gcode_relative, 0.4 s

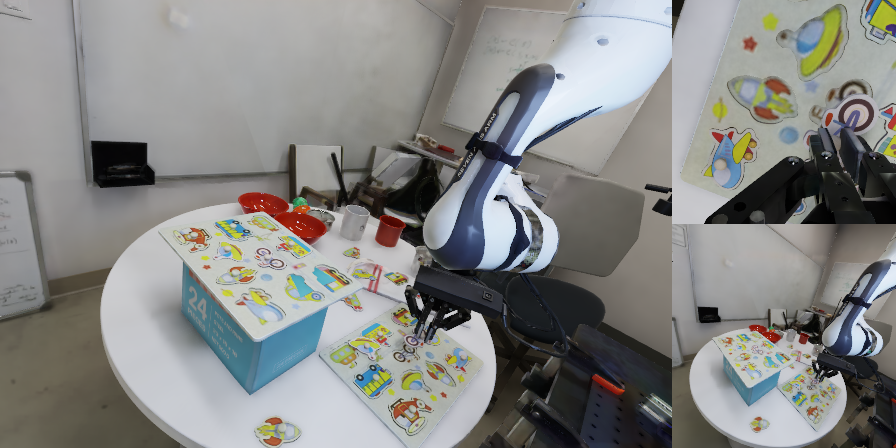R 398 -48 68, -2 0 -100, 91 40 -2, 12. Camera 254 499 485, 56 -72 -42, -69 -68 24

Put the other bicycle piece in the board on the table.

G91 G1 X-1.0 Y0.7 Z-12.2 A0.0 B0.1 C-2.7 S0.5
